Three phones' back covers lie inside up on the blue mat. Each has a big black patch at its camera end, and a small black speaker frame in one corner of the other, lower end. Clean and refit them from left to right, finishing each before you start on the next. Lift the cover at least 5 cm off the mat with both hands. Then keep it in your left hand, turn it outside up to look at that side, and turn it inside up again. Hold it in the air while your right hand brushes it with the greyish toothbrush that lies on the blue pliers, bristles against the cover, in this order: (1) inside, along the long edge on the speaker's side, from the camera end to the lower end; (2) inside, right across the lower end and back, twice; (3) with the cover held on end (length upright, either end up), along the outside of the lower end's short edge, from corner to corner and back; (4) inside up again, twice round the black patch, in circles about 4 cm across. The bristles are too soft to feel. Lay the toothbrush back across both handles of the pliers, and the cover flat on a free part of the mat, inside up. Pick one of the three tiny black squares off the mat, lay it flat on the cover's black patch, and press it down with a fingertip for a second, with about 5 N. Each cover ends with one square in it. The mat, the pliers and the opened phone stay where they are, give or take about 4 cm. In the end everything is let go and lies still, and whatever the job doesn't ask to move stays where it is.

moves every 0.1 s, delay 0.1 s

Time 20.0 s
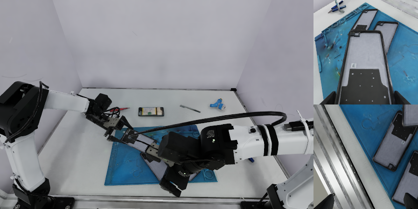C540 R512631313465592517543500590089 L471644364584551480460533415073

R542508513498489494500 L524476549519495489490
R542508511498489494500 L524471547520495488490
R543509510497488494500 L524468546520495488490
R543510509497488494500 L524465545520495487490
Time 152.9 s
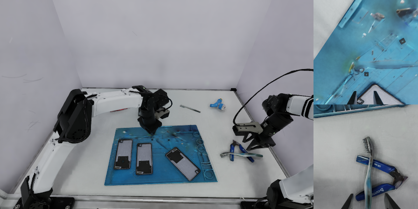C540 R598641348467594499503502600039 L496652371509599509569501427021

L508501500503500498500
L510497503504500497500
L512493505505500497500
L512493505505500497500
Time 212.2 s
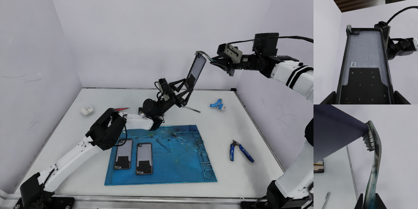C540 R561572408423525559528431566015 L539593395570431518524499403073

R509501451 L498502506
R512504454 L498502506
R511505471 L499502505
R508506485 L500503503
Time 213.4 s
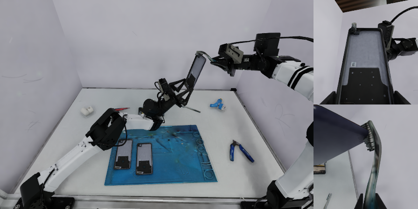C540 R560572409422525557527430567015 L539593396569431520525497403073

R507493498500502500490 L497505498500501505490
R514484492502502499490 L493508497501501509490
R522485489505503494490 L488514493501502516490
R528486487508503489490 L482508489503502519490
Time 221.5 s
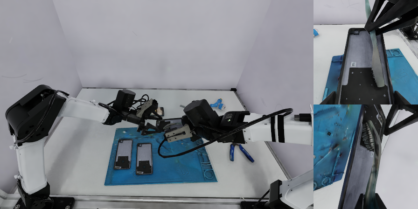C540 R531620364476561576464422551015 L508630366594533494494499400073

R493503526500498499490
R484504525499499499490
R477505518
R474506510499500498490
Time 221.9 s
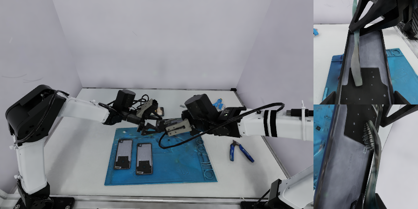C540 R531621370476561576464422551015 L508631366594533494494498400073

R477506499
R479506490499501498490
R487504480
R495503475499502498490
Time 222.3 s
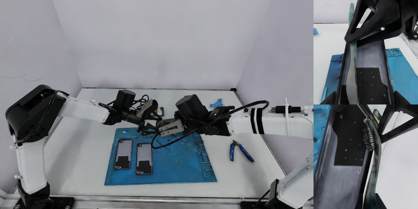C540 R524623370476561575463422551015 L508631366594533493494498400073

R507501476499502497490
R514500475498501498490
R522499479498499498490
R528498488498499498490
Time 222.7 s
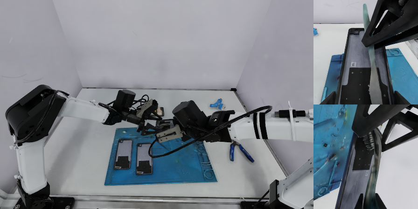C540 R524622363476561576463422551015 L508631366594533493494498400073

R528498501
R524498509499498498490
R517500520
R508501526500498499490
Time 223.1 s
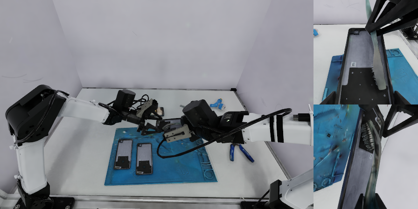C540 R531620363476561576464422551015 L508630366594533493494499400073

R500502522498498497490
R496505518496498494490
R500487510497498496490
R508470504499498498490
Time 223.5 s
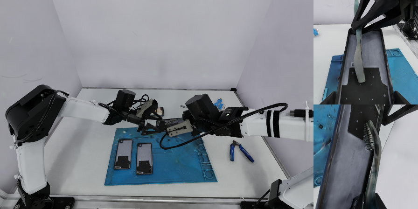C540 R532620369477562575463423552015 L508630366594533494494498400073

R511471500
R508474500
R503483500
R501492501
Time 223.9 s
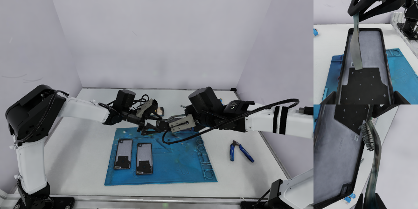C540 R534615369477562575463423552015 L508631366594533494494498400073

R501494501
R500492502
R500492502
R499493502
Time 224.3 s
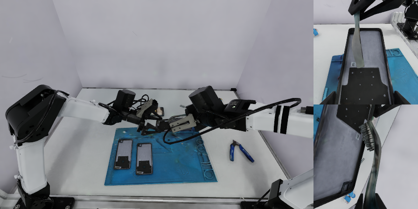C540 R535614369478563574461424552015 L508631366594533494494498400073

R499497501
hold
hold
hold
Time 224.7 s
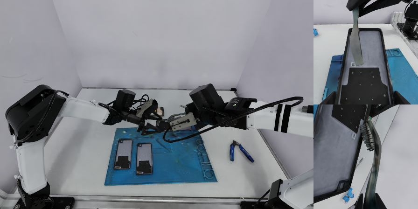C540 R535613370477563574461424552015 L508631366594533494494498400073

hold
R514499494497498499490
R527498488494496498490
R540497482491493496490
R531501482493494496490
R532508486493498497490
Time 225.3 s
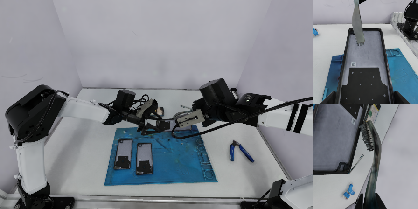C540 R542608369475564573461424553015 L508631366594533494494498400073

R533516492492503499490
R538518496492506500490
R540526493488507502490 L503509498500499502490
R534536485483505503490 L507518497500498504490
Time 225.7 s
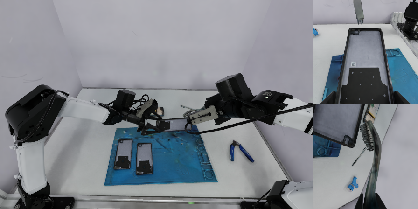C540 R553606369477565572465425557015 L508631366594533494494498400073

R526544482480503503490 L508523497501497505490
R525551480477504504490 L510525494501497506490
R525552478476504506490 L510523492502497506490
R524549478477505506490 L509518493502497505490
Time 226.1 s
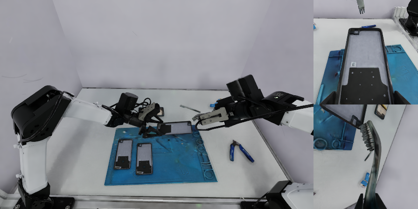C540 R563612367479574564471432568015 L509636365593537494495497400073

R525548476477505507490 L508520493502497505490
R523548476476504507490 L508523493501497505490
R521548476477504507490 L507523493501497505490
R522549474476503507490 L507523491501497505490
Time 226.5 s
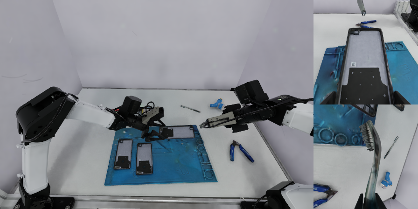C540 R572622364478582552480444580015 L512640363591541495496497400073

R521551473475502507490 L507523491501497505490
R520550473475501507490 L507521491501497505490
R520552472474501507490 L508522491501497505490
R519552470473500508490 L508523491501497505490
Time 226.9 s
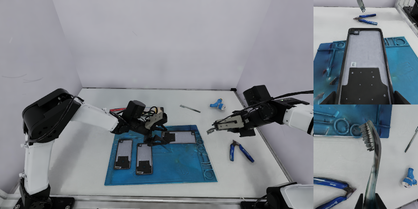C540 R581630361477589540490457590015 L514645361589544496497497400073

R517548470475500508490 L507520493501497505490
R517548467474499509490 L508520493501497505490
R516547465474498511490 L510518494502496504490
R513543466475498511490 L510515495502497503490
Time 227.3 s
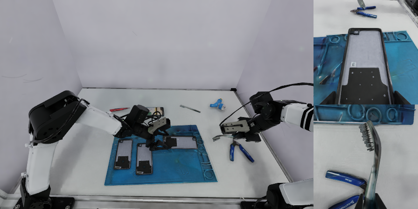C540 R589641358473593525496474596015 L516651358587549496498497400073

R513541468477499510490 L511514495502497503490
R510535470479500509490 L510512496502497503490
R509531473481500508490 L510509498503497502490
R507527475483501508490 L510506499503497501490
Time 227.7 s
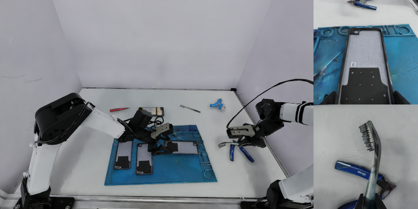C540 R597650354469594510501490599015 L518656356585553497498496400073

R503520478486500507490 L508504500503497501490
R497516482490500506490 L506505501503498500490
R493515485493499506490 L505506501503498499490
R491515486494499506490 L505507501503498498490
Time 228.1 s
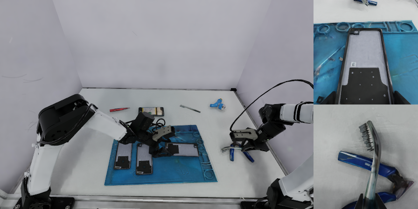C540 R601655353467594504503497600015 L519659355584554498499497400073

R490517486494499505490 L504508500503499498490
R490517484493499505490 L503507499502499498490
R490515482493500505490 L501507499
R490514480492500505490 L499508499501499500490
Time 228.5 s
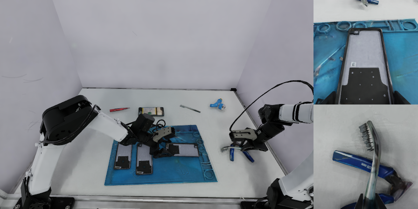C540 R601656354467594505503496600015 L520660355585553499500498400073

R490513479492500505490 L498508498
R490512480492500505490 L497508497
R489512479491500505490 L498506498
R489511479491500506490 L498505498
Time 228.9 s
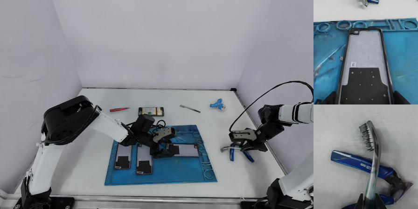C540 R601657354467594505503495600015 L520661355585553499500498400073

R490510481492500505490 L498505498
R493505487495500504490 L498505498
R496501493497500502490 L498504498
R497499497 L499503499
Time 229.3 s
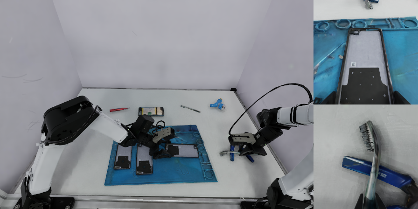C540 R599660350464593500503501600015 L519662355585553499500498400073

R499499498 L500502499
L500502499
hold
L500502499
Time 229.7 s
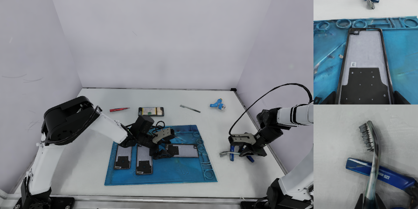C540 R599660349463593499503502600015 L519662355585553500500499400073

L499502499
hold
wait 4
R501500502501500500526 L499502499499500501520
R501500502501499500526 L499502500499500501520
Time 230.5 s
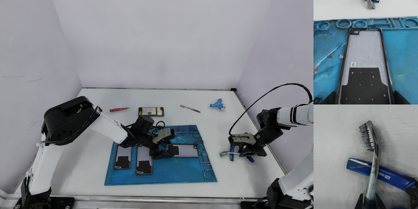C540 R599660349463593499503503600016 L519662355585553500501499400074

R500500502501499500522 L500501500499500501516
L500501500
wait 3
R500486497498501500500 L499487500
R499472492496502500500 L499473500498500502500
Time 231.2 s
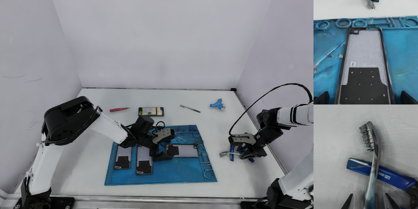C540 R599660349463593498503503600039 L519662355585553500501499400092

R491456499497505496500 L492453500
R484443507500507491500 L485434500500501501500
R472453512501508490500 L477430502502502497500
R466470511499509490500 L471435503504502494500
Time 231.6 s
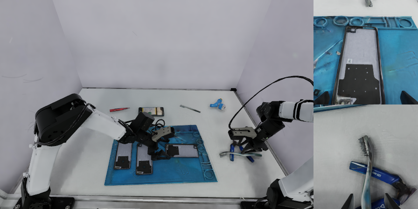C540 R595648351465594500503501600039 L517656353581558497501494400092

R465487509496511491500 L464451504504502494500
R477495508496512492500 L467473501502503497500
R476493513498512492481 L467476498502503497500
R474493515499511492481 L468470498503504496500
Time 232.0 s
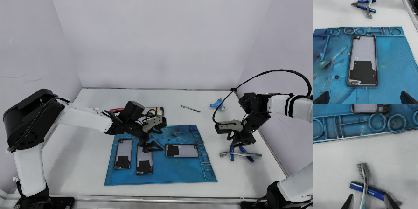C540 R582643353470595498504503600036 L508644355582557499502496400092

R467492517500510491487 L462464498504503495500
R474493514501508492500 L471463501505503494500
R474494514501509492500 L471464500504503494500
R474495515501508492500 L469468497503504495500
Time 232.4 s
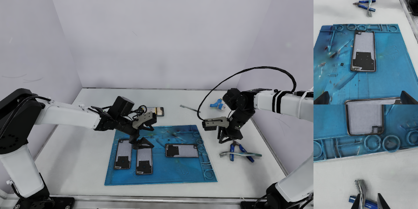C540 R571642355476597497506505600021 L498638355583556500503496400092

R466494518502507492500 L462470495502504497500
R472495514502506493500 L468472497503504496500
R473497513501508493500 L470470497504504496500
R473498514501509492500 L470473496503504496500
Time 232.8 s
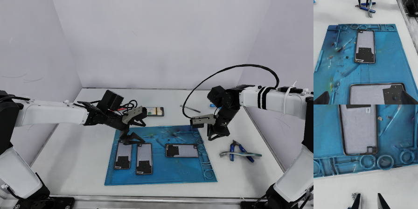C540 R560641358480598497506504600021 L489632356583556501503496400092

R465499518501509491500 L465473498502503496500
R473499513502508492500 L472475498502503496500
R473501512502508492500 L483480495503504496500
R475502513502510491500 L494485493503504496500
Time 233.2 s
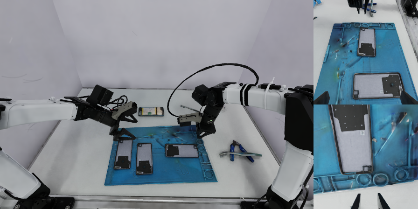C540 R549642361486599496509505599021 L480628357583556501505496400092

R467502518502510491500 L499487494503504495500
R461505517502509491500 L500485497504504495500
R461506513501507491500 L500485497504503495500
R463506514502507490500 L500485497504503495500
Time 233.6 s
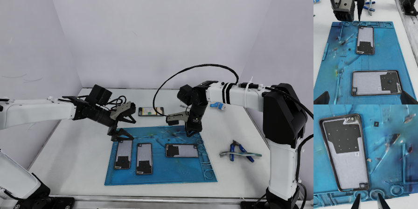C540 R537644365491600496513505599021 L479628356582557500503495400092

R477503512502507492500 L501486498504503495500
R480503511502507492500 L501490499503502496500
R483502509502507493500 L500496500
R480500511503506493500 L500500502
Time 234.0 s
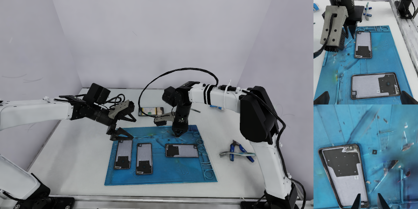C540 R526647368496600495515506599021 L479624355584554499500498400092

R482502511503506494500 L500501503
R486502507503505494500 L499501503
R490501506503505494500 L499502502
R496499506503504495500 L499502502
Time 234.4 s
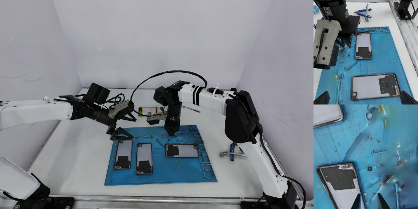C540 R518648370499600495517505598021 L479624355585553499500498400092

R501501506503504496500
R504503504503503496500
R505505505503503497500
R505508505503503497500
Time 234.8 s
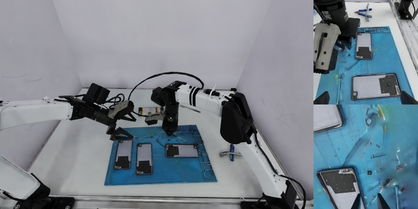C540 R517649371500600495518505598021 L479624355585553499500499400092

R505511505503503497500
R505511505503503497500
R505508505503503497500
R504505506503503498500
R504504506503503498500
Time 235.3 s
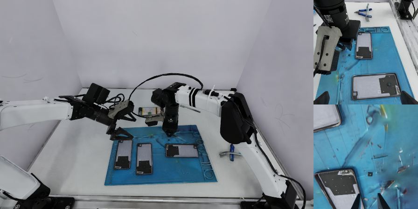C540 R517650370501600495518505598021 L479624355585553499500499400092

R504504506503503497500
R503505505503502497500
R503504504503502497500
R503504504502502498500
R502502502
